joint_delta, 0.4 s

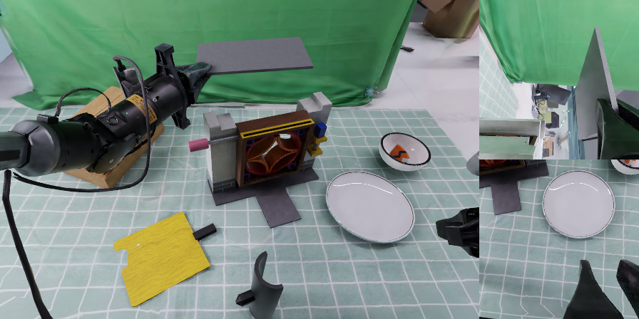R joints 3 49 -39 -3 48 -2, 210 -272 185, 53 7 -85, 12 -99 0, 31. L joints -18 99 -54 30 -47 -116, 461 89 260, 81 -58 4, 1 7 100, 5. Camera 12 29 517, 69 -2 -73, 1 -100 3

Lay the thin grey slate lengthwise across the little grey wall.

R500500500500500500501 L385375535262589692495
